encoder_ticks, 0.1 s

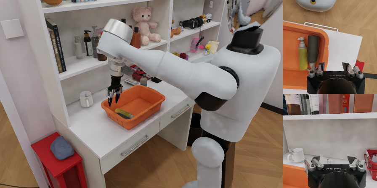R joints -14 29 -52 103 73 9 30, 648 -233 220, 95 20 -22, 20 -98 -3, 84. L joints -47 -65 102 -85 -3 -29 64, 544 162 203, 9 15 -98, -11 98 14, 55. Camera -159 778 835, 54 -66 -53, -78 -63 0
1885,2379,1456,3215,2883,2153,2387,84,1515,1309,3207,1082,2014,1716,2780,55

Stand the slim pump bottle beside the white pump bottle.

1841,2369,1473,3192,2857,2182,2358,84,1531,1282,3200,1097,2011,1738,2777,53
